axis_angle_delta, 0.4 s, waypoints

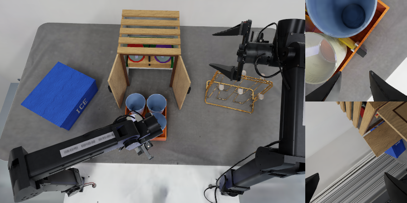R 373 -179 394, 31 90 -30, -60 -6 -80, 86. L 167 50 121, 21 -6 -98, -80 -59 -14, 37. Camera 1 1 855, 40 0 -92, 2 -100 1

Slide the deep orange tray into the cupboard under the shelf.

right position: 0.0 0.0 0.0; rotation: 0.79 0.33 0.52 0.1; gripper: 8.6
left position: -1.3 -1.0 -0.9; rotation: -0.28 -0.35 0.89 20.5; gripper: 6.4
